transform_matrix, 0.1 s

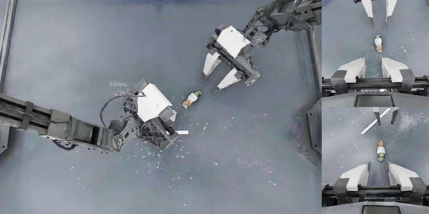R 129 -136 35, -55 58 -60, 75 66 -4, 36. L 55 -18 49, 53 -59 -61, -76 -65 -3, 28. Camera -169 -9 788, 29 1 -96, 0 -100 -1
right matrix: -0.376 0.748 -0.548 0.129 0.467 0.663 0.585 -0.136 0.800 -0.036 -0.598 0.035; gripper: 0.036
left matrix: 0.377 -0.761 0.528 0.055 -0.483 -0.648 -0.589 -0.018 0.790 -0.033 -0.612 0.049; gripper: 0.028

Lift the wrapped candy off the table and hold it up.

right matrix: -0.392 0.743 -0.543 0.125 0.446 0.670 0.594 -0.123 0.805 -0.009 -0.594 0.036
left matrix: 0.372 -0.767 0.523 0.053 -0.464 -0.642 -0.610 -0.024 0.804 -0.016 -0.595 0.063
